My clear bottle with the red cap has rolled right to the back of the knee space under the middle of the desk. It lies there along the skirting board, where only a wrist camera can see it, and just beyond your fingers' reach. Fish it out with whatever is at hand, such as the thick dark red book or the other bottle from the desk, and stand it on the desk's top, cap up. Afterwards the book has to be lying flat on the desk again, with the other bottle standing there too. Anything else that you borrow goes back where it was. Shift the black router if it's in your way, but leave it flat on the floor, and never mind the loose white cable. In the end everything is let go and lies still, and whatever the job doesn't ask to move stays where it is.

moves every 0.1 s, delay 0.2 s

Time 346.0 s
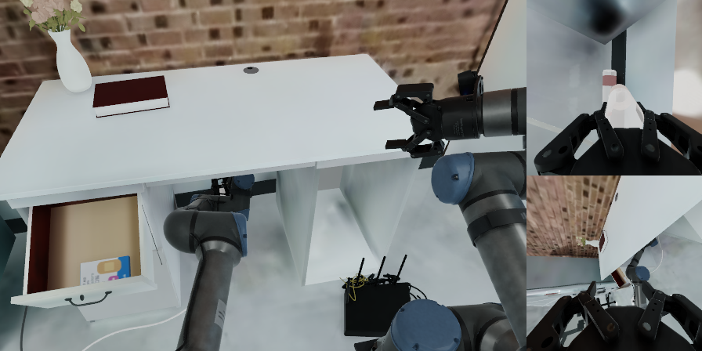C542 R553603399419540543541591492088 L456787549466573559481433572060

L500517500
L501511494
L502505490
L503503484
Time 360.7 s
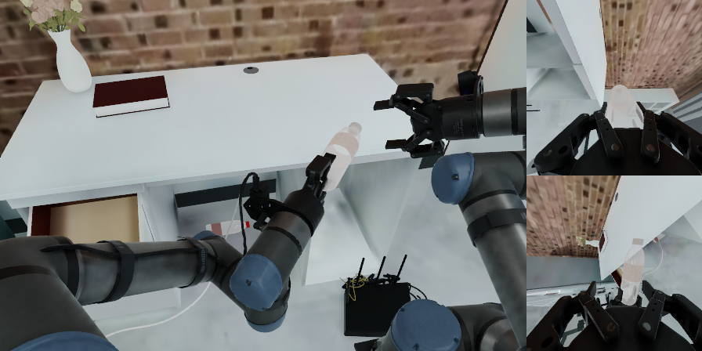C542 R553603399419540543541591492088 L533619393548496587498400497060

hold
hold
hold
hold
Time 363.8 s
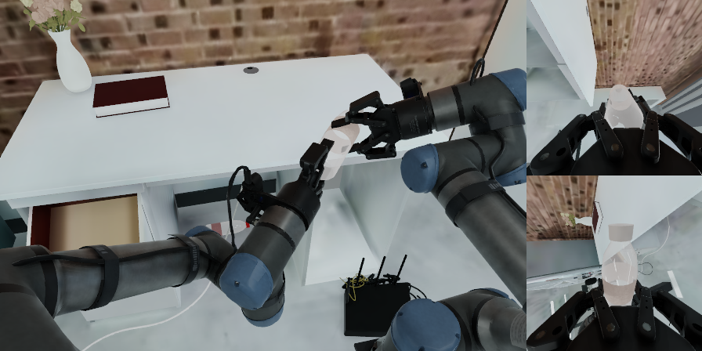C542 R536612402411543517541590487059 L531612391549490586495400491073

hold
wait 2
R500500505501500500490
R500500519505501497490
R501500541511502493490
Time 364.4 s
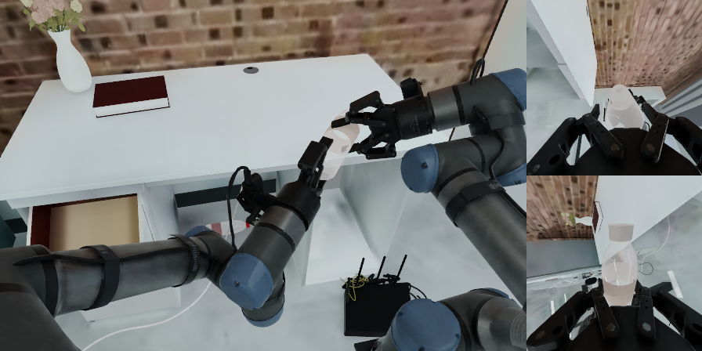C542 R536612402411543517541590487059 L531612391549490586495400491087

R502500565518504489490
R503501585523505486490
R505502602527507483490
R507502615530508480490
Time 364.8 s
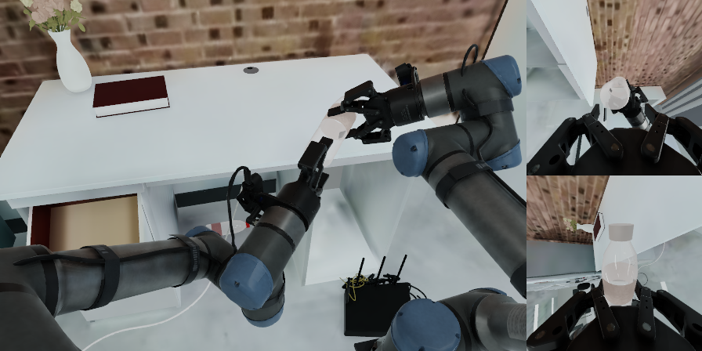C542 R536612418416548526549587499059 L531612391549490586495400491087

R509503625531509478490
R511504630531509476490
R513505632530510475490
R515507627529511474490
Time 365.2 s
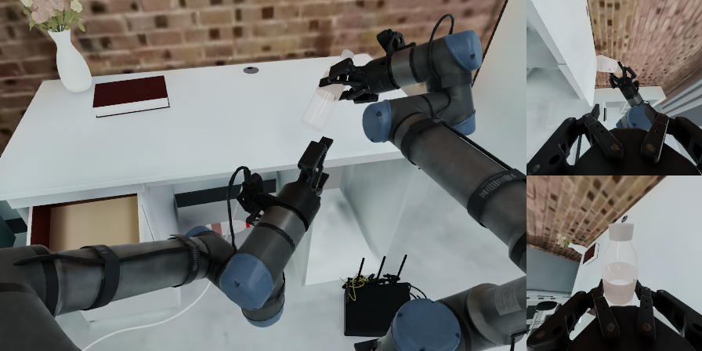C542 R539613459433552552570568522059 L531612391549490586495400491087

R516509620527512475490
R517512607524513476490
R517513594520512478490
R516514577516512481490
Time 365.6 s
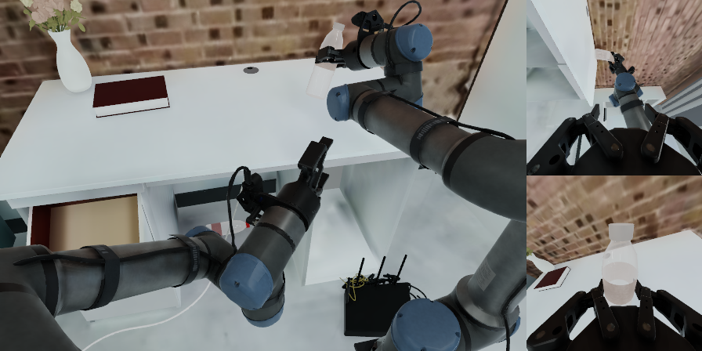C542 R544615503458546578590532529059 L531612391549490586495400491087

R514513561513510484490
R511512543509508488490
R507508526506505492490
R503503512502502497490
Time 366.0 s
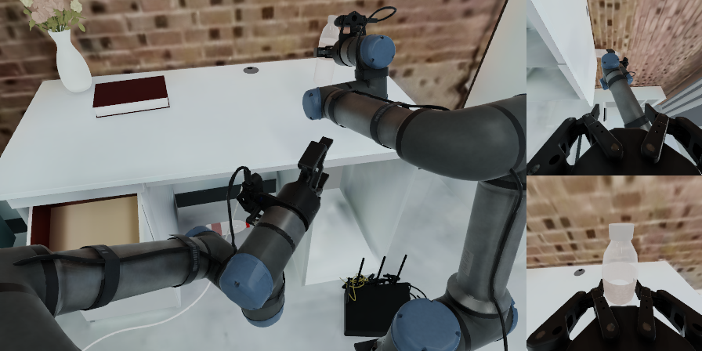C542 R549619528478538590597508521059 L531612391549490586495400491087

R500500504
hold
hold
hold
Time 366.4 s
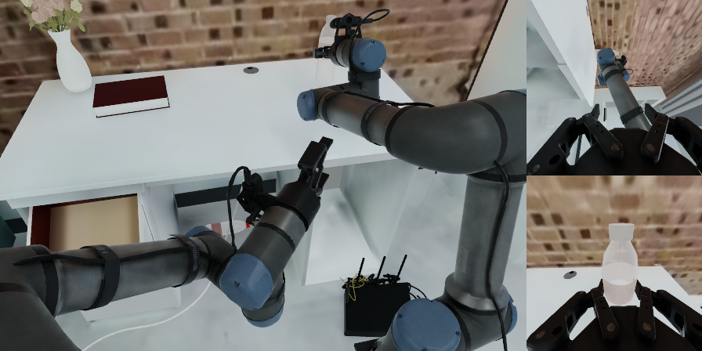C542 R551621535483535592598500518059 L531612391549490586495400491087

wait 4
R500507500
R500519500
R500524499
R500517499
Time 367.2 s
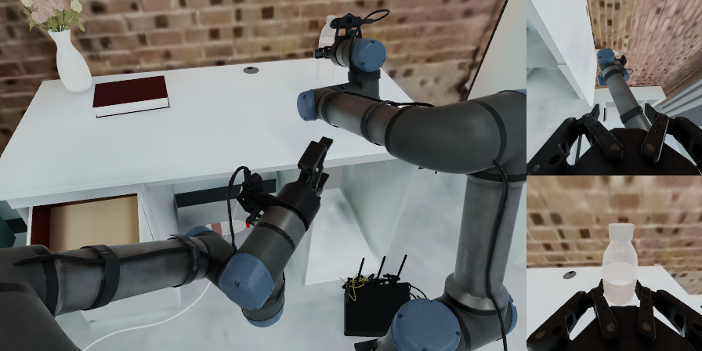C542 R551622535483535592598500518059 L531612391549490586495400491087

R500505500
R500501500
hold
hold
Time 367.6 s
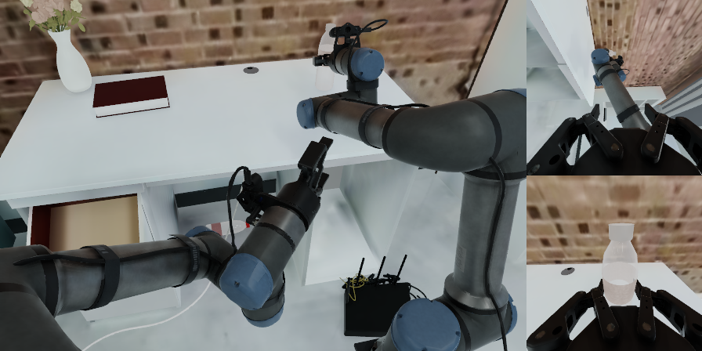C542 R551627535484535592598500517059 L531612391549490586495400491087

hold
R500501500500500500530
R500501500500500500530
R500501500500500500530
R500501500500500500522
R500501500500500500509
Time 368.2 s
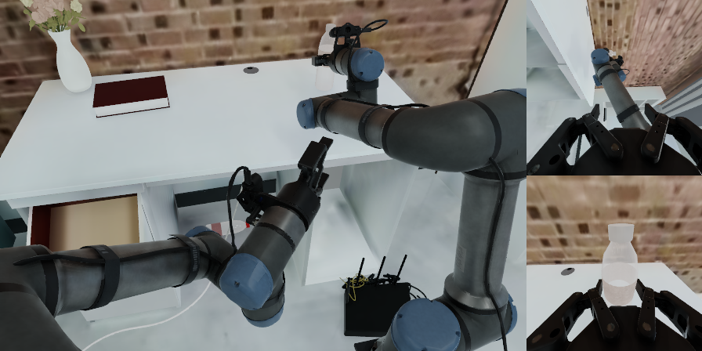C542 R551627535483534592598500517073 L531612391549490586495400491087

hold
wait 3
R502493487
R506481459500498501500
R511472433500496501500
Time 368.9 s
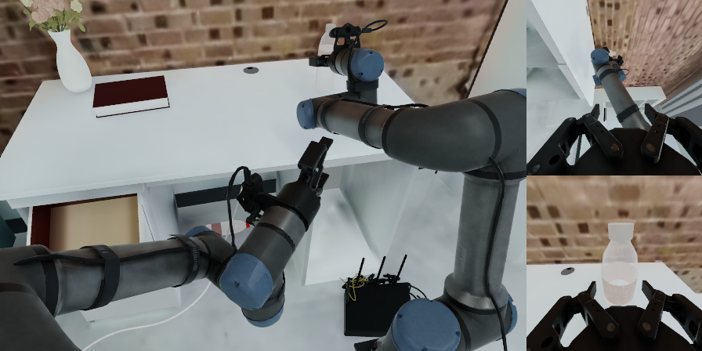C542 R551627535484534592598500517088 L531612391549490586495400491087

R510474436501496501500
R505486464
R500495489
R499498499
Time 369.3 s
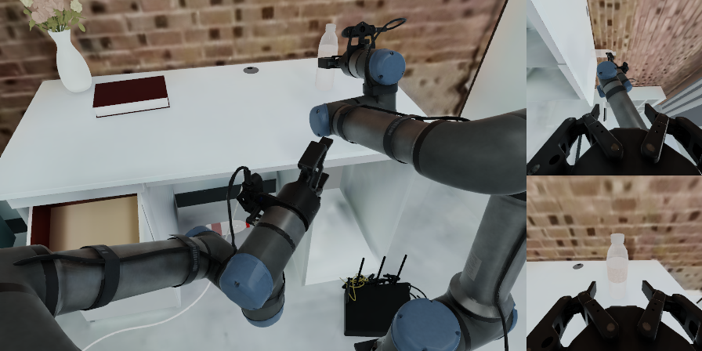C542 R555620516480534592598501521088 L531612391549490586495400491087

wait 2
L500503502500500502500
L501511510499498506500
L502525522499495512500
L502539534498492518500
L499552543498491524500
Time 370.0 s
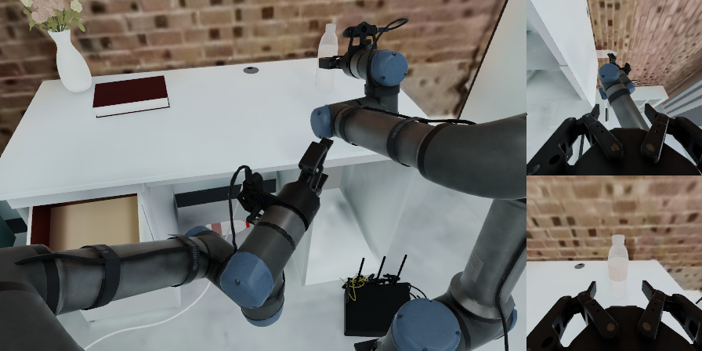C542 R555619514480534592598501521088 L531615393549493587500400492087

L496564550496490530500
L493576554496490534500
L489585555494490538500
L482594554493492541500
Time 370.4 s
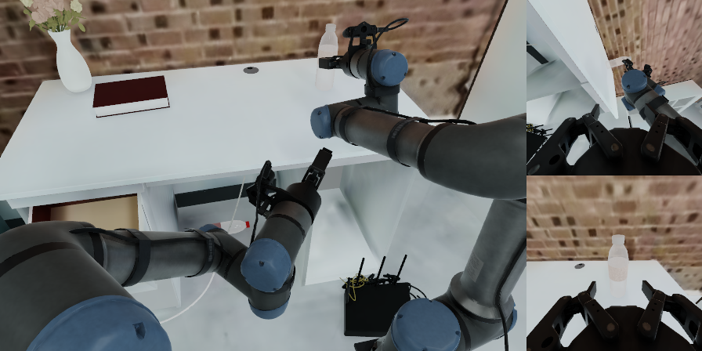C542 R555619514480534592598501521088 L531634408538509592531405497087

L476599551490493544500
L470603547489495545500
L466603541487496546500
L461602533486499545500
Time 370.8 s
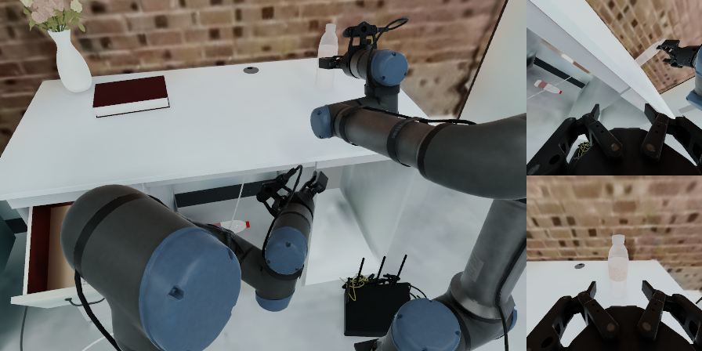C542 R555619514480534592598501521088 L525668427518533593574433510087

L458599526484501543500
L457594519483502541500
L458585513483503537500
L460575507483503533500
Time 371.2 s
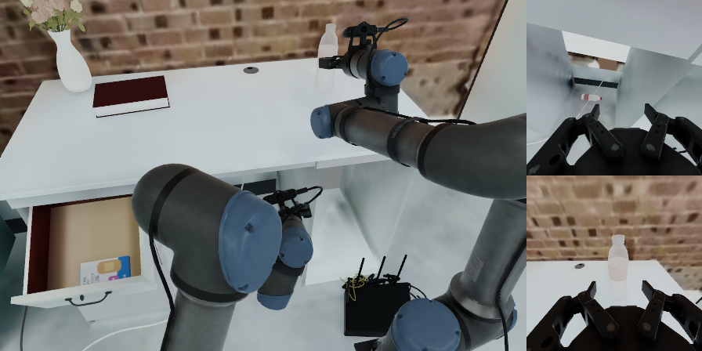C542 R555619514480534592598501521088 L511704438492552585597485518087

L463564503484504528500
L470552500487503523500
L477539499490503517500
L486524499494502510500
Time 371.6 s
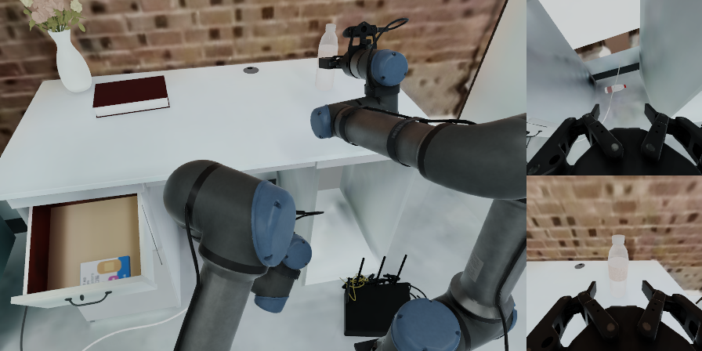C542 R555619514480534592598501521088 L497730441473561574595527512087

L493510500497501504500
L498502500
hold
hold
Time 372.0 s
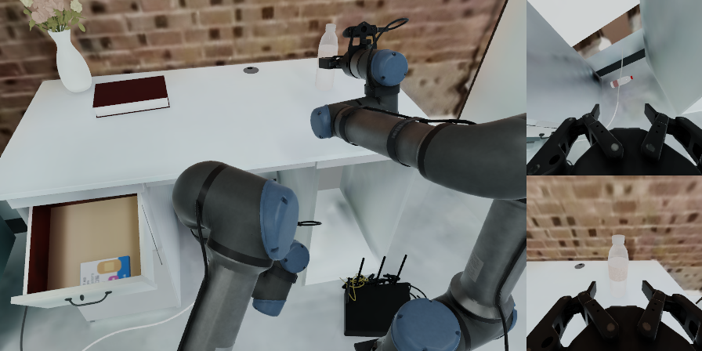C542 R555619514480534592598501521088 L492739440467563570592540508087

hold
L501501503499500501500
L502507511498502503500
L503515524495504505500
L503525536492507508500
L503533547489508510500
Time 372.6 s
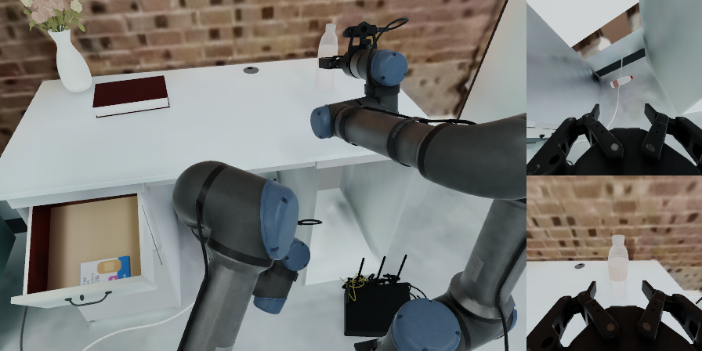C542 R555619514480534592598501521088 L492740443466563570591542506087

L501540556487511513500
L498547563485512514500
L494552568483514514500
L490556570481515514500
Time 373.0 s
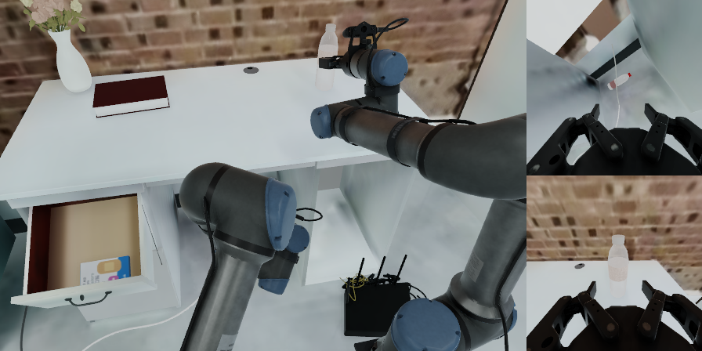C542 R555619514480534592598501521088 L493751460465568564584553490087

L484559570480517514500
L479561569480518513500
L474562565480519512500
L470562561480519511500
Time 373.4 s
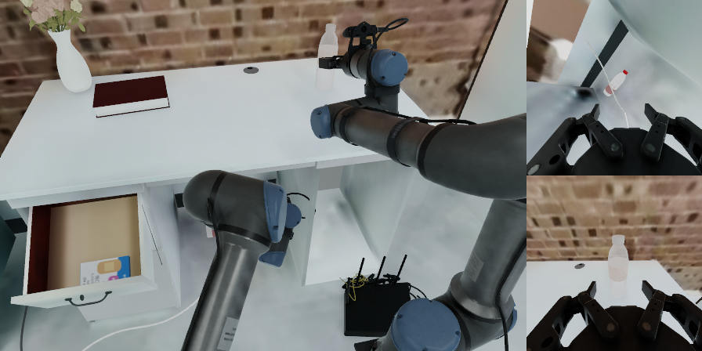C542 R555619514480534592598501521088 L489771485464576555569561461087

L467560555481519510500
L465558548482519509500
L465553540483518507500
L465549533484517506500
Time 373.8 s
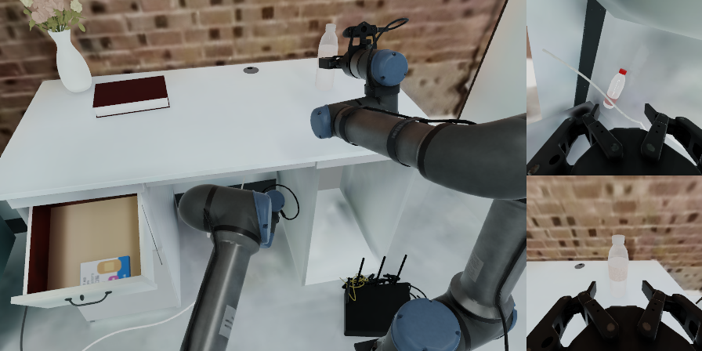C542 R555619514480534592598501521088 L479792507465583544549556433087

L467543527486515504500
L470538520488514503500
L475530514490511502500
L481522509493508502500
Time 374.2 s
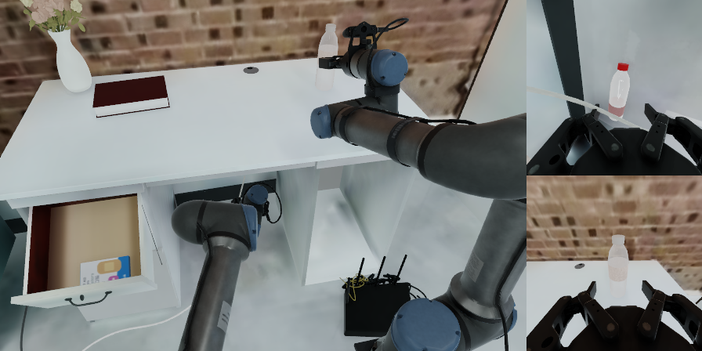C542 R555619514480534592598501521088 L467809519467588535529544415087

L489514505496505501500
L495508502498503500500
L499504500
hold
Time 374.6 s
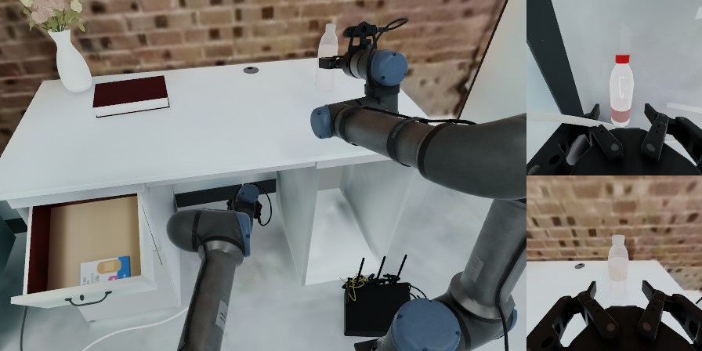C542 R555619514480534592598501521088 L460816523469590531520538410087

hold
hold
hold
hold
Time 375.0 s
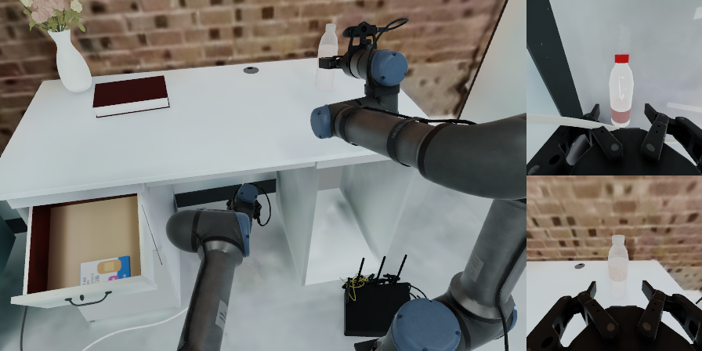C542 R555619514480534592598501521088 L460816523469590530519537409087

hold
L499504502
L496515507
L493528511
L489536512
L490535509
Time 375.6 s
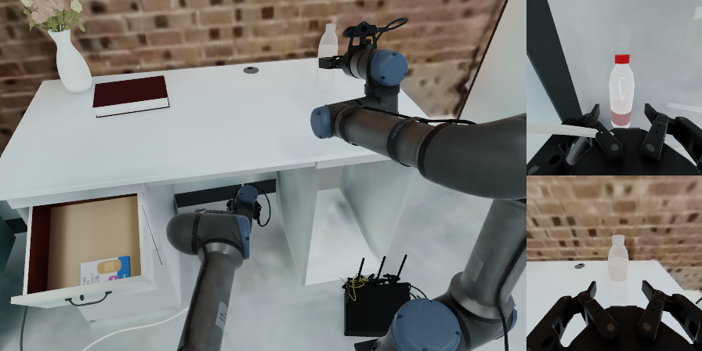C542 R555619514480534592598501521088 L460819524469590530519537409087

L492525505
L496512501
L498503500
hold
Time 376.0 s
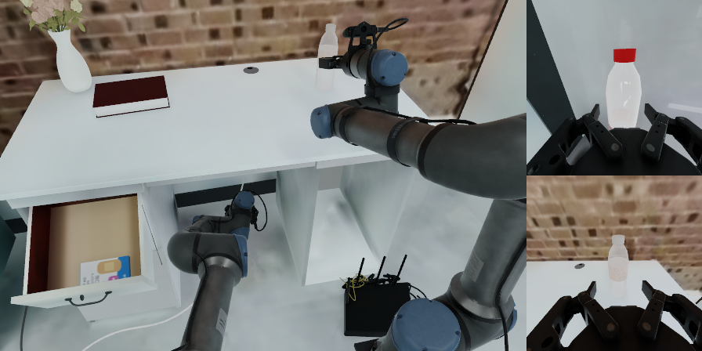C542 R555619514480534592598501521088 L457830527469590530519537409087

L499498502
L499500500
hold
hold
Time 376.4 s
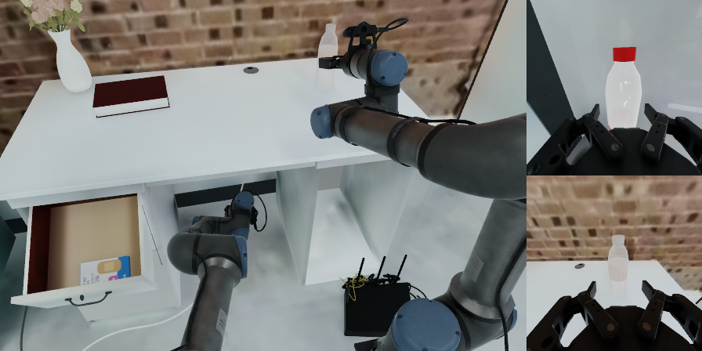C542 R555619514480534592598501521088 L456830527469590530519537409087

hold
L500500500500500500460
L500500500500500500460
L500500500500500500460
L500500500500500500460
L500494500500500500460
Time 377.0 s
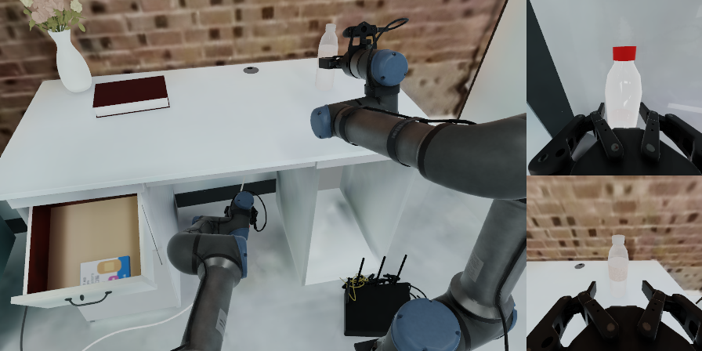C542 R555619514480534592598501521088 L456830527469590530519537409065

L500488500500500500460
L500482500500500500460
L501479503
L501485503
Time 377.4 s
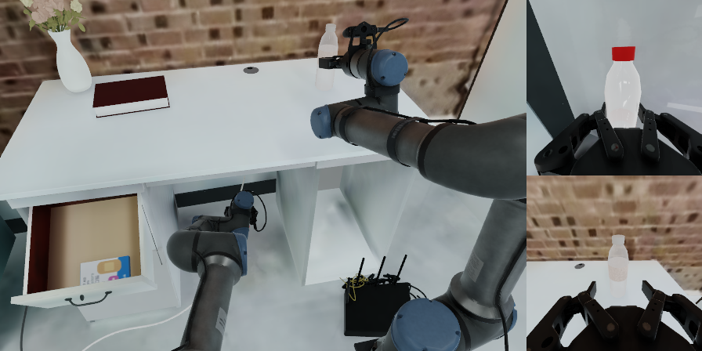C542 R555619514480534592598501521088 L456829526469590530519536409059

L501491503
L500496503
L500496503
L501496503
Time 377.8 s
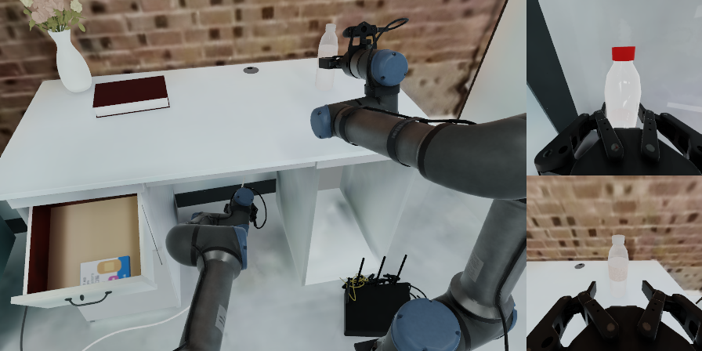C542 R555619514480534592598501521088 L456825527469590530519537409059

L500497502
L500497502
L500498502
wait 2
L500502498
L500501498
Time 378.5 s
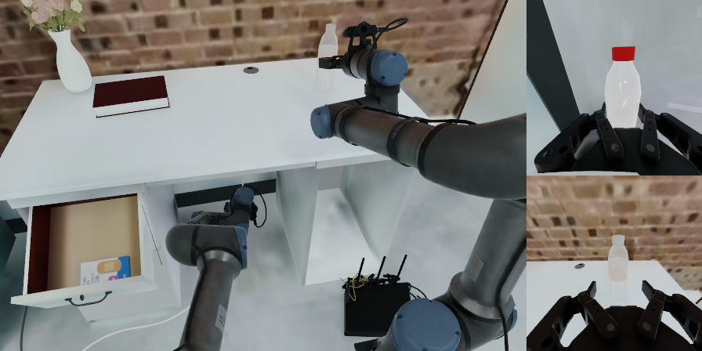C542 R555619514480534592598501521088 L456824528469590530519537409059

hold
hold
L500499502
hold
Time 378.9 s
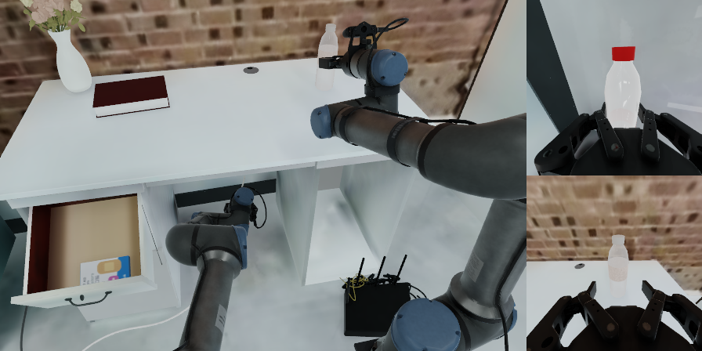C542 R555619514480534592598501521088 L456825527469590530519537409059

hold
L500504497
L500503497
L500502498
hold
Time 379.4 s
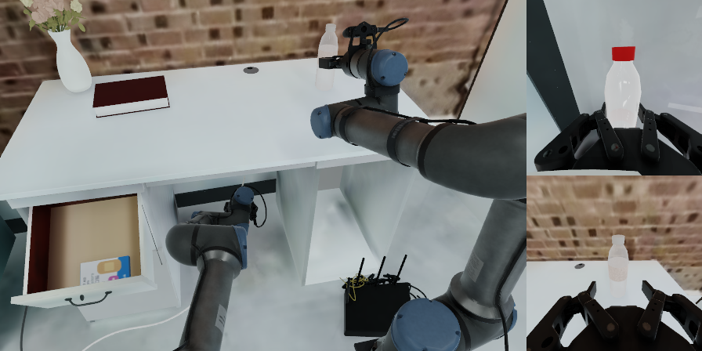C542 R555619514480534592598501521088 L456824528469590530519537409059

L500498502
hold
hold
hold
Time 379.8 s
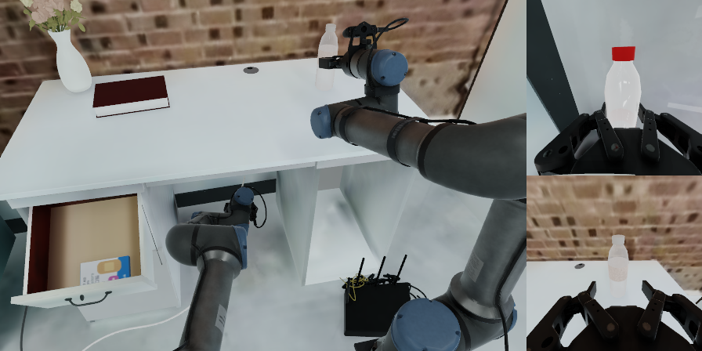C542 R555619514480534592598501521088 L456824527469590530519537409059

hold
L502499498
L505495494500499502490
L511487487500499504490
L516475482501498506490
L520468474501498507490
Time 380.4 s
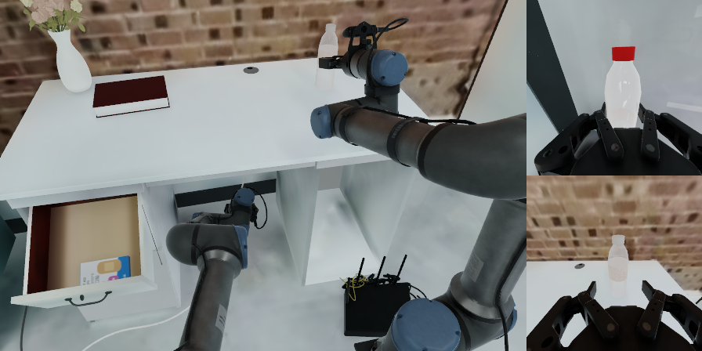C542 R555619514480534592598501521088 L456825526469590529519536409059

L523462467501497508490
L524456460502497509490
L523451453503497509490
L520448446503498510490
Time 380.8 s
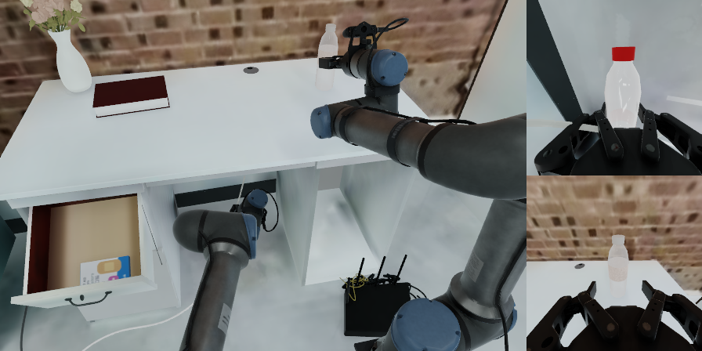C542 R555619514480534592598501521088 L464814515459587529518539410059

L517447442503498510490
L514447441504499509490
L511449442505499508490
L507453446504499508490
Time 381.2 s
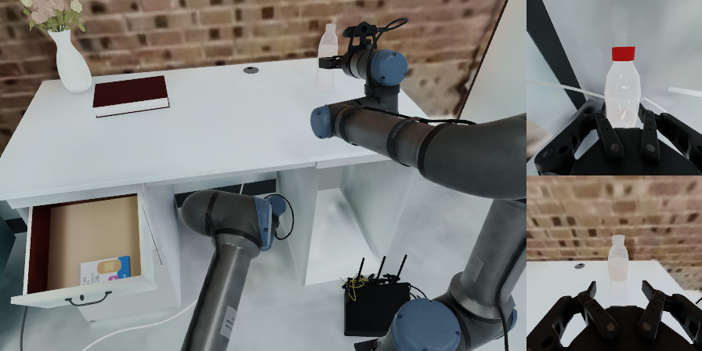C542 R555619514480534592598501521088 L471797495448580530516543411059

L504460453504499507490
L502468464503500505490
L501479478503500503490
L501489491
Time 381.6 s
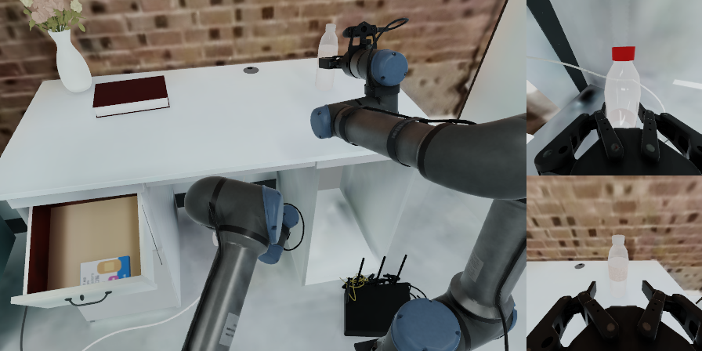C542 R555619514480534592598501521088 L473782475440573533512549414059

L501495499
L501497501
L501497501
L501497501
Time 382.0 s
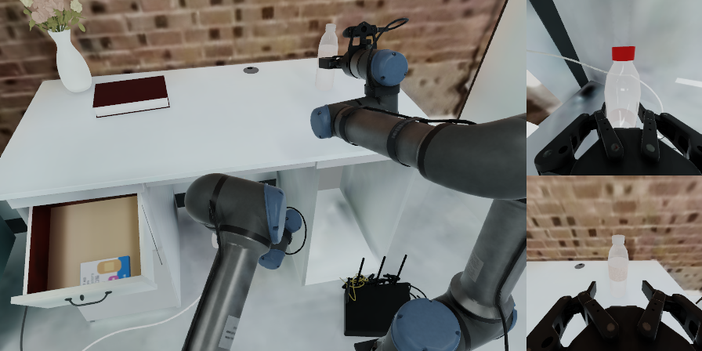C542 R555619514480534592598501521088 L473779471439572534512550414059

L500497501
L500498501
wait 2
L502494500
L509479498502501498490
L518457493505501496490
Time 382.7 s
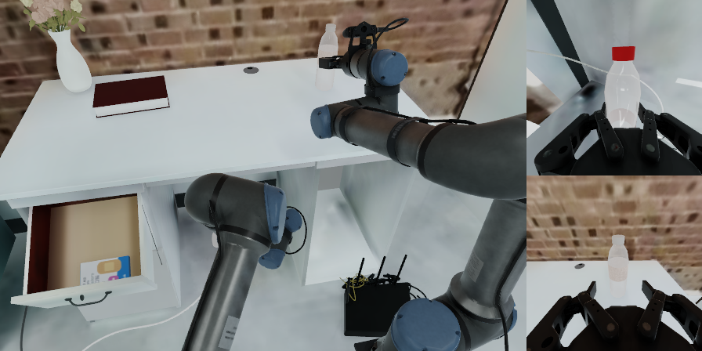C542 R555619514480534592598501521088 L473778471439571534512551415059

L528435486509501493490
L533417479511501491490
L536405469513502490490
L536399459514503489490
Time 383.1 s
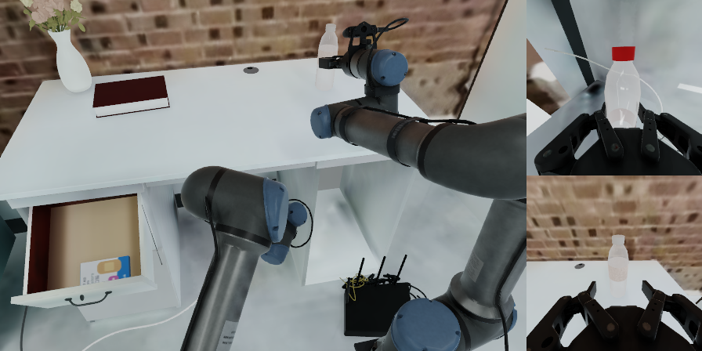C542 R555619514480534592598501521088 L480762468443572540514556418059

L534398449514503487490
L529401440514503486490
L523409434513503485490
L517420431513503486490
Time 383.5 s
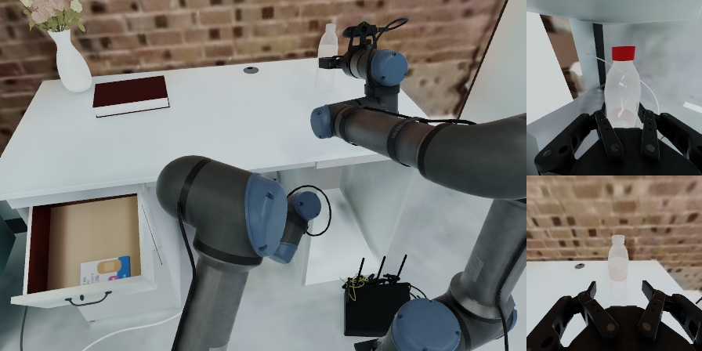C542 R555619514480534592598501521088 L492726453455571554520567428059

L511432432511503486490
L506445437510503488490
L502458446508503489490
L500471459506502492490
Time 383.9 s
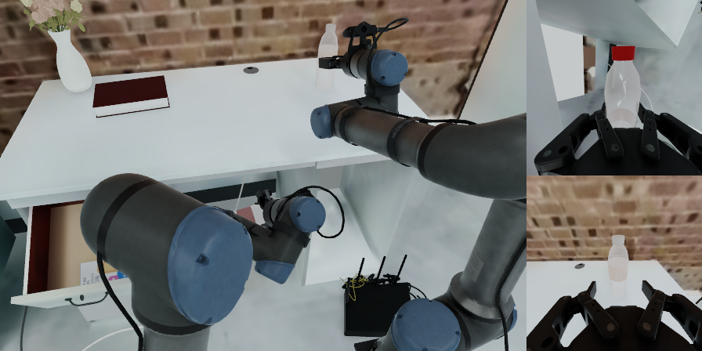C542 R555619514480534592598501521088 L497698429469569566530573438059

L499483474503502494490
L500493488
L500499496
hold
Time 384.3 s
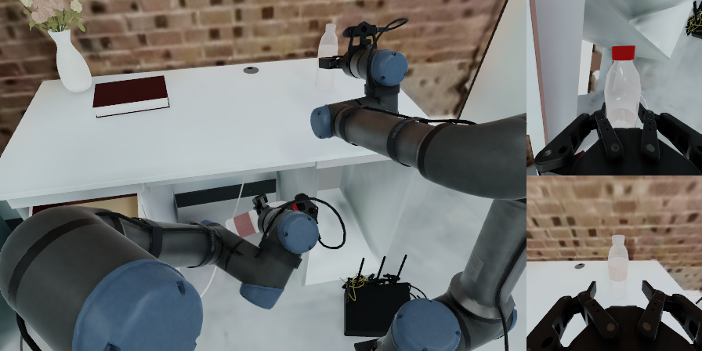C542 R555619514480534592598501521088 L497687415478567571535574442059

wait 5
L501488503503498495490
L500451509511494483490
L496402513522490466490
L489360509531488454490
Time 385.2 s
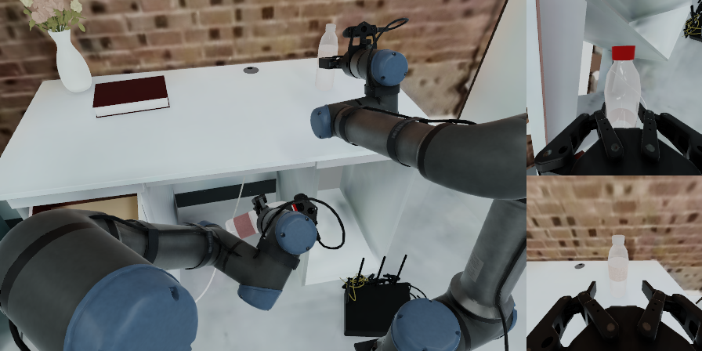C542 R555619514480534592598501521088 L497685415480566572539573444059

L482347497533490451490
L479361486530493457490
L483403484521496470490
L491453490511498486490
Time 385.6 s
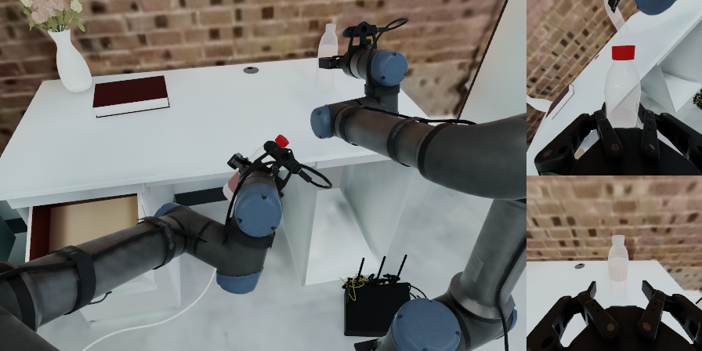C542 R555619514480534592598501521088 L493639417499543590580555475059

L498487497503500496490
hold
hold
hold
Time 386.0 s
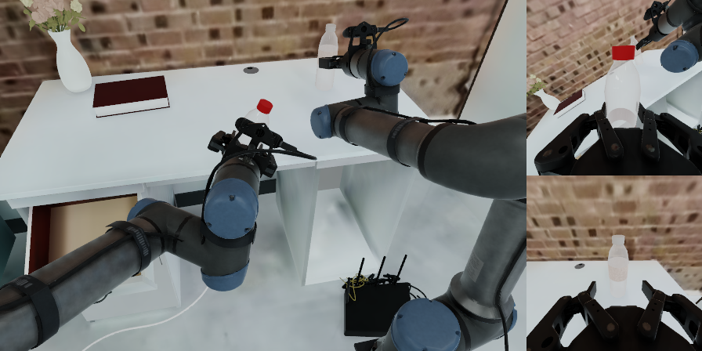C542 R555619514480534592598501521088 L490621413504530595589542483059

hold
L498499511500498497490
L493497540501495487490
L483495577502490476490
L469496600503488468490
